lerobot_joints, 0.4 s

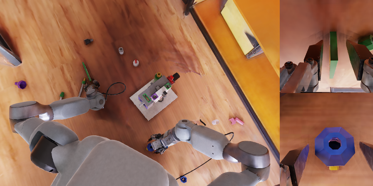R joints -6 60 -96 84 2 12 -36, 139 -61 47, -47 32 -82, 56 83 1, 67. L joints 65 -45 19 -81 88 23 55, 321 451 15, 39 50 -77, -79 62 1, 30. Camera 122 3 1427, 19 10 -98, 46 -89 0
{"right_j1.pos": -5.6, "right_j2.pos": 59.6, "right_j3.pos": -96.4, "right_j4.pos": 84.0, "right_j5.pos": 2.3, "right_j6.pos": 11.8, "right_j7.pos": -36.3, "right_grip.pos": 66, "left_j1.pos": 64.7, "left_j2.pos": -44.6, "left_j3.pos": 19.3, "left_j4.pos": -81.2, "left_j5.pos": 88.2, "left_j6.pos": 23.1, "left_j7.pos": 54.9, "left_grip.pos": 29}

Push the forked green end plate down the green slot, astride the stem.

{"right_j1.pos": -5.8, "right_j2.pos": 59.8, "right_j3.pos": -96.4, "right_j4.pos": 83.7, "right_j5.pos": 2.4, "right_j6.pos": 11.8, "right_j7.pos": -36.1, "right_grip.pos": 0, "left_j1.pos": 64.5, "left_j2.pos": -44.6, "left_j3.pos": 19.2, "left_j4.pos": -81.0, "left_j5.pos": 88.2, "left_j6.pos": 23.0, "left_j7.pos": 54.4, "left_grip.pos": 0}
